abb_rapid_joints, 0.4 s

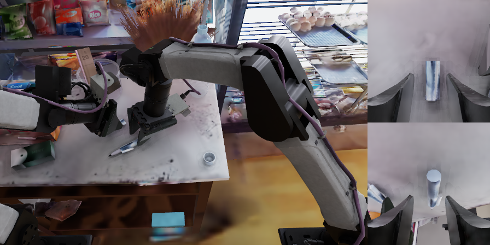R joints 50 140 119 -62 -11 108, 282 123 27, -7 21 -97, -85 -53 -6, 41. L joints -7 90 32 15 32 27, 335 193 30, 55 -59 -58, -74 -67 -1, 40. Camera -87 18 546, 62 -3 -78, -3 -100 2
T_ROB_R: MoveAbsJ [49.8,140.1,119.2,-62.1,-11.0,108.1], vmax, fine, tool0;
T_ROB_R: g_MoveTo 40.7;
T_ROB_L: MoveAbsJ [-6.7,90.4,32.4,14.7,31.6,27.1], vmax, fine, tool0;
T_ROB_L: g_MoveTo 40.4;

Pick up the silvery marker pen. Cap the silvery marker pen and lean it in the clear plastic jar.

T_ROB_R: MoveAbsJ [50.0,141.9,119.4,-62.1,-10.7,108.2], vmax, fine, tool0;
T_ROB_R: g_MoveTo 39.7;
T_ROB_L: MoveAbsJ [-6.4,92.3,31.8,14.8,32.1,27.9], vmax, fine, tool0;
T_ROB_L: g_MoveTo 40.0;
